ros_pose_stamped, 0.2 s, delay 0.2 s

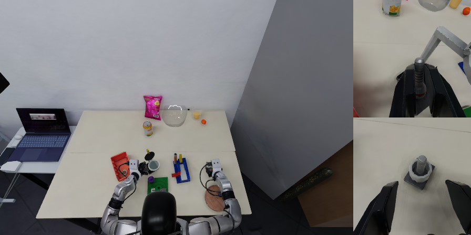R 370 -283 49, 74 15 -66, 18 -98 -1, 57. L 377 137 103, 87 -30 -39, -20 -94 28, 11. Camera -107 -39 1089, 65 -2 -76, -2 -100 2
right_pose: {position: {x: 0.3699, y: -0.2826, z: 0.0490}, orientation: {x: -0.907, y: -0.081, z: -0.410, w: 0.044}}
right_gripper: {position: 0.0570}
left_pose: {position: {x: 0.3766, y: 0.1367, z: 0.1030}, orientation: {x: 0.834, y: -0.012, z: 0.523, w: 0.173}}
left_gripper: {position: 0.0108}

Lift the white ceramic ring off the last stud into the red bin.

right_pose: {position: {x: 0.3699, y: -0.2824, z: 0.0490}, orientation: {x: -0.907, y: -0.081, z: -0.410, w: 0.044}}
right_gripper: {position: 0.0580}
left_pose: {position: {x: 0.3974, y: 0.2055, z: 0.1483}, orientation: {x: 0.865, y: -0.022, z: 0.493, w: 0.091}}
left_gripper: {position: 0.0000}
